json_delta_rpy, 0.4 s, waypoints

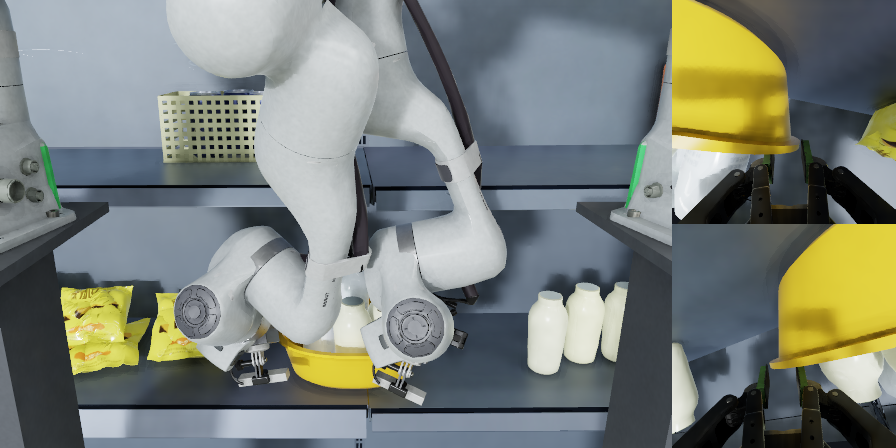R 320 -150 104, 87 -18 -45, 32 91 25, 33. L 368 113 100, 87 -21 -45, 10 96 -26, 34. Camera -573 -1 565, 96 1 -29, 1 -100 0

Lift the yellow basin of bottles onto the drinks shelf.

{"right": {"position": {"x": 7.1, "y": 0.6, "z": -17.3}, "rotation": {"roll": -0.1, "pitch": 0.7, "yaw": 2.2}}, "left": {"position": {"x": 6.3, "y": 0.8, "z": -13.1}, "rotation": {"roll": 1.1, "pitch": 0.3, "yaw": 0.6}}}
